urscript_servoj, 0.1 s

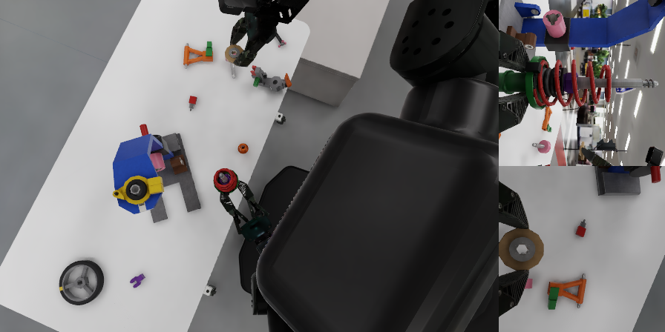R joints -35 -92 68 -114 -71 25 2, 371 -392 173, 43 24 -87, 51 -86 2, 52. L joints 4 15 -64 -51 -2 -58 31, 254 -56 111, 82 -57 1, -57 -82 2, 26. Camera 161 16 958, 7 -16 -98, -93 -38 0
servoj([-0.6076, -1.6079, 1.1860, -1.9844, -1.2387, 0.4305, 0.0422]) # right
rq_move(117) # right
servoj([0.0681, 0.2645, -1.1155, -0.8896, -0.0274, -1.0082, 0.5453]) # left
rq_move(186) # left

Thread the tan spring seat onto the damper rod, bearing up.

servoj([-0.6237, -1.6257, 1.1666, -2.0451, -1.2182, 0.4707, 0.0588]) # right
rq_move(225) # right
rq_move(255) # left
